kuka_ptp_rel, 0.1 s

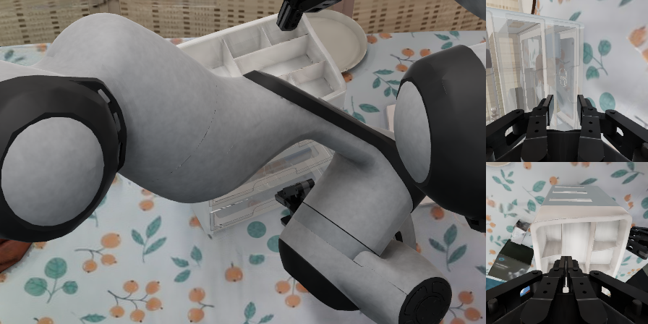R joints 8 27 -2 -82 21 101 22, 650 -86 281, -16 33 -93, -91 -42 1, 2. L joints -6 37 -47 -125 101 106 -98, 484 -84 77, 76 34 -56, -52 -22 -83, 30. Camera -121 2 965, 61 -2 -79, -4 -100 0

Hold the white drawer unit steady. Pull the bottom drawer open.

R: GRIP(0.4)
L: PTP_REL {A1 0.03, A2 0.01, A3 -0.03, A4 0.04, A5 0.01, A6 0.00, A7 0.07}
L: GRIP(29.7)
